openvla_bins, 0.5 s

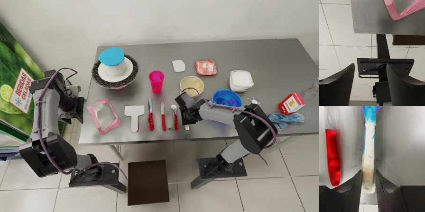R 148 90 958, -4 14 99, 99 -12 6, 20. L -381 67 788, -1 40 92, 100 -6 4, 50. Camera 890, 0 -52 -86

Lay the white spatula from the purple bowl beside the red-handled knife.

129 129 128 128 129 127 141 128 128 128 128 128 128 146
